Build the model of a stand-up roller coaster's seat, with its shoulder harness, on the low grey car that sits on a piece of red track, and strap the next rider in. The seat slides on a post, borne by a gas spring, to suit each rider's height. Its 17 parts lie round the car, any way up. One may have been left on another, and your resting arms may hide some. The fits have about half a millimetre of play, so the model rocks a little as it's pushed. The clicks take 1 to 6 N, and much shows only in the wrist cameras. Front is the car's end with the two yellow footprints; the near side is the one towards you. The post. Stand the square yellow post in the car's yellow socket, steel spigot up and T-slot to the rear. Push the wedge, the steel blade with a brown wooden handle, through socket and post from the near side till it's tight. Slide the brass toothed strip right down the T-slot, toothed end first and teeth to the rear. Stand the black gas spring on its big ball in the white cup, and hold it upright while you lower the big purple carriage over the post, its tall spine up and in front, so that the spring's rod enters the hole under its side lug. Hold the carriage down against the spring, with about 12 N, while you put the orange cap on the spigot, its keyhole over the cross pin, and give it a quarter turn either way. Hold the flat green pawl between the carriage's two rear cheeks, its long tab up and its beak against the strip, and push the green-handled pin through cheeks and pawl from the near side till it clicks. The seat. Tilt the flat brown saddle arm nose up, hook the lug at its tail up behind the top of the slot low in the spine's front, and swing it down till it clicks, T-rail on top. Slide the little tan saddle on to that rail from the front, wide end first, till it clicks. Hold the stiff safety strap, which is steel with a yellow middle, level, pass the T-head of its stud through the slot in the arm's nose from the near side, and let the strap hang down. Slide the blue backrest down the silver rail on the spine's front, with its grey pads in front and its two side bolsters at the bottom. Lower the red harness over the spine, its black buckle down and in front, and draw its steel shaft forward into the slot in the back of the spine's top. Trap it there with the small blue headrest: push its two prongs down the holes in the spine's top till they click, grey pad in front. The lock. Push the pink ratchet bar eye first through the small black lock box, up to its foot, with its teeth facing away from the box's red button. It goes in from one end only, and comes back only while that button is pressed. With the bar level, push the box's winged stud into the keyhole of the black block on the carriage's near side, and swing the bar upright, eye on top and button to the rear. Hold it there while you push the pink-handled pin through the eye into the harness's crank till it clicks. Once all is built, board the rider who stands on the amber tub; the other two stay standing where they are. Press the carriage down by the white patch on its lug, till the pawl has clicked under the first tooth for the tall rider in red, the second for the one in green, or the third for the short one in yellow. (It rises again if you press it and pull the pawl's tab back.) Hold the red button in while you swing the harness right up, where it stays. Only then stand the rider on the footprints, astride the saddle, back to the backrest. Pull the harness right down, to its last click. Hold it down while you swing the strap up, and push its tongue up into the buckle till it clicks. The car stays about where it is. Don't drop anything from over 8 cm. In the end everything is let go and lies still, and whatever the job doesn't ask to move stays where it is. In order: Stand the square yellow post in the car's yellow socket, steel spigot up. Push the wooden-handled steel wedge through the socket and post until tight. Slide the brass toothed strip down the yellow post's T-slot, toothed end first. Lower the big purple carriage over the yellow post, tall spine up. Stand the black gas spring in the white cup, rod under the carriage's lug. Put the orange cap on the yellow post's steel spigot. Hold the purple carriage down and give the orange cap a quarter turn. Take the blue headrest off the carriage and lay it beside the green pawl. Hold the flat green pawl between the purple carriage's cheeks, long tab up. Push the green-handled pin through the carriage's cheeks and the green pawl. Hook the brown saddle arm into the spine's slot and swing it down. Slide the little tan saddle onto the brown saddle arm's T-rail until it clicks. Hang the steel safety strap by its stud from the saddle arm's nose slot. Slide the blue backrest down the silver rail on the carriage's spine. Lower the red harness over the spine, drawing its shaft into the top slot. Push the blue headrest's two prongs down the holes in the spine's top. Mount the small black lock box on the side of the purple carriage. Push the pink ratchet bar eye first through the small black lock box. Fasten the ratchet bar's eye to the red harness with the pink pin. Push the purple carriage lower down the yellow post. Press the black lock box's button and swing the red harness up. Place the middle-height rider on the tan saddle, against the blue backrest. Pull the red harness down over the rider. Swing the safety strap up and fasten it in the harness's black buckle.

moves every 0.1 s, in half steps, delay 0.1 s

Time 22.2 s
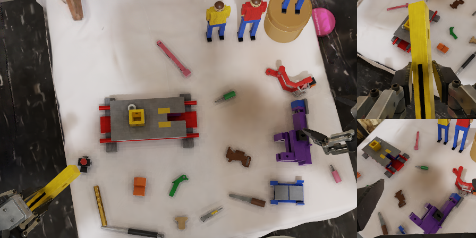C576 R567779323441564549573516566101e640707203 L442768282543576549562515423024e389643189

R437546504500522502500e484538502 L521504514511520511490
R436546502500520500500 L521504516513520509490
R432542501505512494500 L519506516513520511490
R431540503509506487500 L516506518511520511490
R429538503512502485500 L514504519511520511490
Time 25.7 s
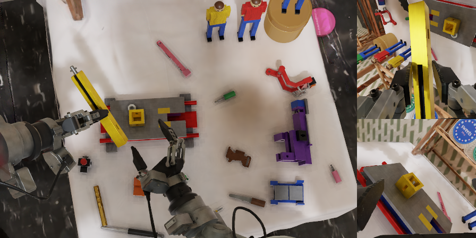C576 R483812322454517587560434545101e594758225 L465777323560567543426567497024e386711210

L511510535523526512490e500502540
L509510535521528512490e495490546
L504512537523528514490
L507514535523528512490
Re508500519 L511514533521528512490
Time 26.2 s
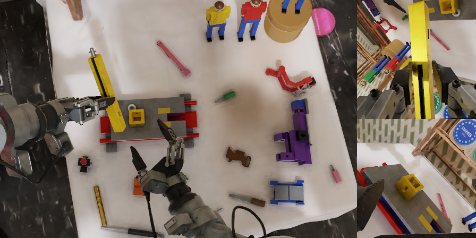C576 R482812322454517587560434545101e595758227 L468780331563566541423556531024e387712220

Re508500521 L509516535521526512490e495478552
L509514535524526504490e493470550
L505520529524528502490
L503530526524526498490
L508528525525528494490
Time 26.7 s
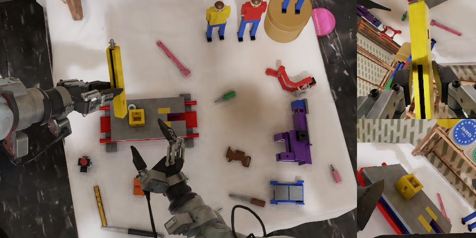C576 R482812322454517587560434545101e596758229 L472783338571559538433543561024e388711230

L506534519525528492490
L505534515525526492490
Re506500517 L504538504523526494490
Re506500517 L504538496523526494490
L503536490523526494490
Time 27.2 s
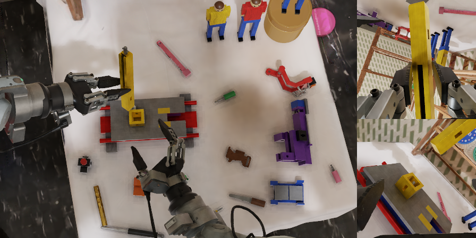C576 R483812322454517587560434545101e596758230 L476790340584546529455529584024e393717239

L503536486523526492490
L502536480523526492490
L500536478523524494490e523516530
L497524488514514497490e514506519
L497518490510512499490
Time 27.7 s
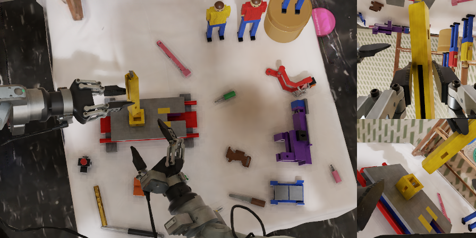C576 R482812322454517587560434545101e596758231 L478797335592536517476514596024e398722245

L499510490514514497490
Re505500515 L499514490512514497490
Re505500515 L499514492510512497490
L499514492510510497490
L499514490510510497490
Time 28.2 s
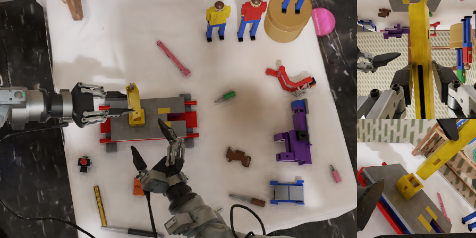C576 R483812322454517587560434545101e597758232 L478799332594532509489504599024e402724249

L499514490508510497490
L499510494506506499490
L498504500
L496502502
hold
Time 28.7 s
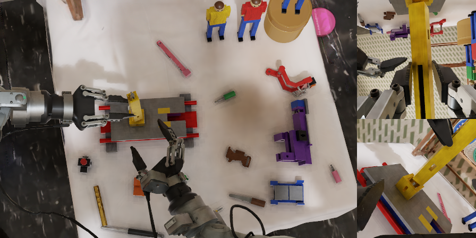C576 R482812322454517587560434545101e597758232 L479801330595530506494499600024e405726251

hold
hold
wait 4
L498500500496510498490
L498500502492518495490
L497504514496510498490
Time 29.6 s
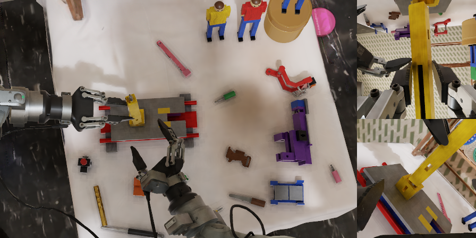C576 R482812322454517587560434545101e597758233 L479801329596528498502502600024e407727254

L493508513498502500490
L492508503
L498502504
L502496504
L502496502
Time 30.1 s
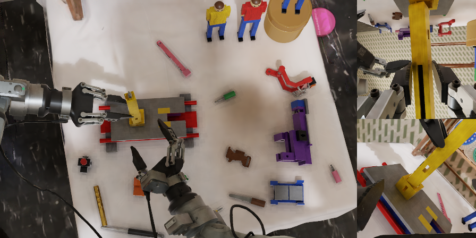C576 R482812322454517587560434545101e597758233 L478803330596528496503503600024e412728259

L500496502
L500496502
L500496502
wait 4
L500502504
L499502506
L498504504
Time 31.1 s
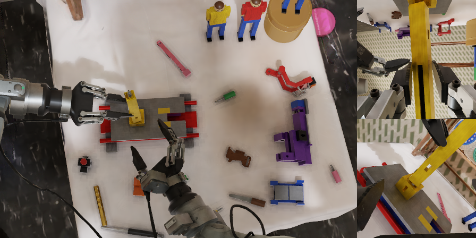C576 R482812322454517587560434545101e597758233 L478802331596528497503503600024e412728259

L498506500
L500506498
L502506498
L502508498
L500508498
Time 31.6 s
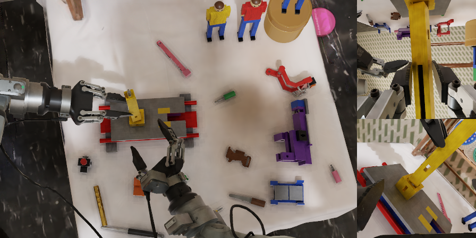C576 R482812322454517587560434545101e597758233 L478803331596528497503503600024e413728260

L498508496
L498510496
L500510496
L500508496
L499508494
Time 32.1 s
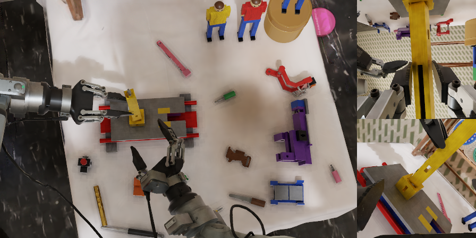C576 R482812322454517587560434545101e597758233 L478803332596528497502503600024e414728260

L499508494
L501508494
L501508494
L500508496
L498508496
L498506496
L499506494
L499508494
L499508494
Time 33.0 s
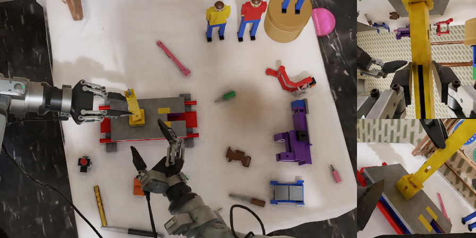C576 R482812322454517587560434545101e599758233 L478803332596527497502502600024e414728260

L498506496
L498506496
L498506496
R500492504494492497491 L498506496
R501486510486484495491 L498506496
R502472518483478492483 L498506496
R500462520481476490487 L498506496
R500458520483474490481 L498506496
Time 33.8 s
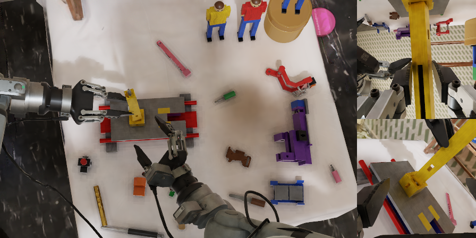C576 R483811323444533576547437562084e607754240 L478803332596527497502502600024e414729260

R498456520483474492487 L498506496
R500460522481474492480 L498506496
R500460522479476492485 L498506496
R502460524479476492478 L498506496
R502460522481476492485 L498506496
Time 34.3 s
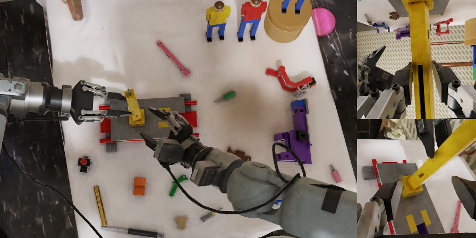C576 R483805326432552552525450583056e618745255 L478803332596527497502502600024e414729260

R504462524481476490481 L498506496
R502464522479476492488 L498506496
R503462526479476492493 L498506496
R505468529479476492500 L498506496
R505468529479476492500 L498506496
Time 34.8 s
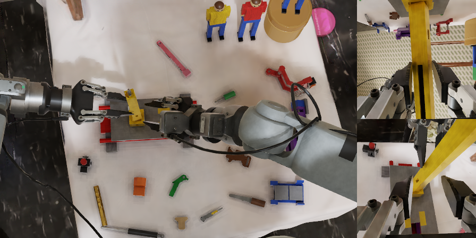C576 R484798329428566522501469595037e620738272 L478803332596527497502502600024e414729260

R505470529479476492500 L498506496
R503472528479476494500 L498506496
R501474526476478496500 L498506496
R496482522478480496500 L498506496
R490490521482482496500 L498506496
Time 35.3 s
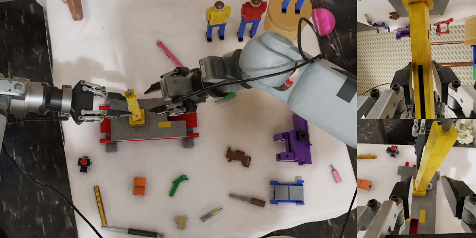C576 R485791333430571492479490597037e613733288 L478803332596527497502502600024e414729260

R489496513484484496500 L498506496
R489502509486486497500 L498506496
R489506505488486497500 L498506496
R492508501490490499500 L498506496
R496504502 L498506496
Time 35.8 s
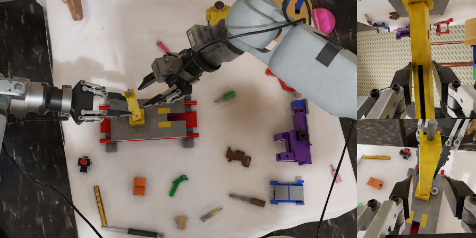C576 R482791334434571475467502594037e604731297 L478803332596527497502502600024e414729260

L498506496
L498506496
L498506496
L498506496
L498506496
L498506496
L498506496
L498506496
L498506496
L498506496
L498506496
L498506496
R490510497 L498506496
R484518494 L498506496
R482522494 L498506496
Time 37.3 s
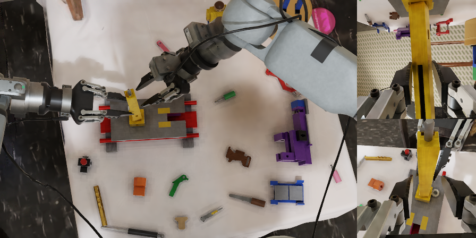C576 R480793333434570474466503594037e602732298 L478803332596527497502502600024e414729260

R488522497 L498506496
R494516497 L498506496
R494512497 L498506496
R492512497 L498506496
R490514495500502498500 L498506496
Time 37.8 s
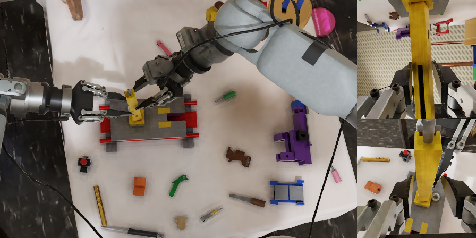C576 R478796333434570474466503594037e599733298 L478803332596527497502502600024e414729260

R492516495 L498506496
R494514495 L498506496
R498510498500500500464 L498506496
R500506500500500500464 L498506496
R502504500500500498475 L498506496
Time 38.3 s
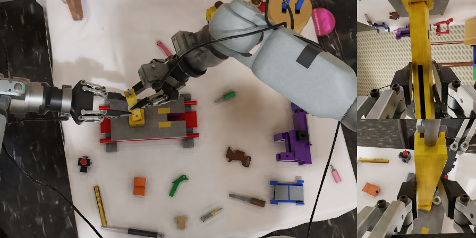C576 R476797332434571474466503594023e598734298 L478803332596527497502502600024e414729260

R502504502500502498482 L499506494
R502504500500502498482 L499506494
R502504500502500500482 L499506494
R502504500 L501506494
L501506494
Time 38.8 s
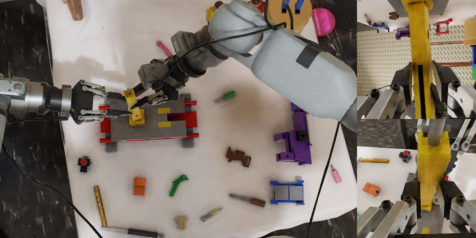C576 R476797332434571475466503594020e598734298 L478803332596527497502502600023e414729260

L499506494
L499506494
L501506494
L501506494
L499506494
L499506494
L501506494
L501506494
L499506494
L499506494
L501506494
L500504498500500500514
L500500500500500500514
L500500500500500500514
L500496502500500500507
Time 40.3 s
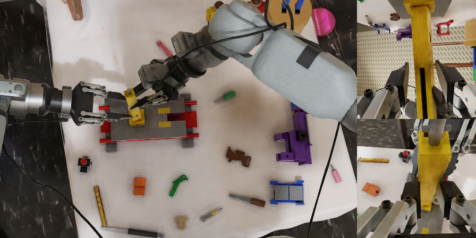C576 R476797332434571475466502594020e598734298 L478804331596528497502503600036e414729260

L500496502
L500496502
L500494504
L500494504
L484490498
L472488495
L466488495
